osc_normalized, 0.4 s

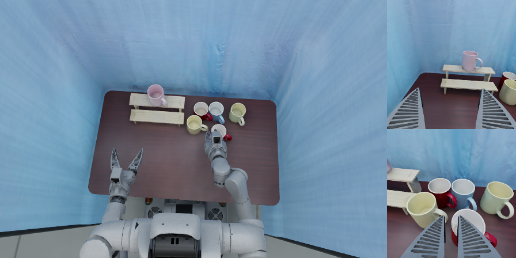R 466 -136 130, 74 7 -67, 10 -99 1, 26. L 336 260 223, 93 1 -38, 2 -100 3, 119. Camera 67 -41 1412, 31 0 -95, 2 -100 1

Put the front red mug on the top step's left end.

[0.003, -0.014, -0.018, -0.004, 0.013, -0.013, 0.55, 0.000, 0.000, 0.000, 0.000, 0.000, 0.000, -0.98]
